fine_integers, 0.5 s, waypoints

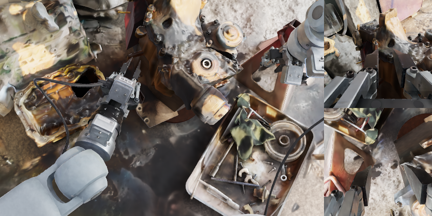R 459 -429 367, 22 9 -97, 32 93 16, 46. L 525 -74 496, 79 -59 -18, -61 -74 -27, 20. Camera 104 6 1195, 38 -13 -92, -33 -94 0
45904,-42851,36716,5010,28873,1850,4567,52468,-7379,49650,20168,-9929,18444,1957

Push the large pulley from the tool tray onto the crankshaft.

39281,-45956,34707,3251,29634,799,4624,52470,-7377,49646,20158,-9905,18446,1964
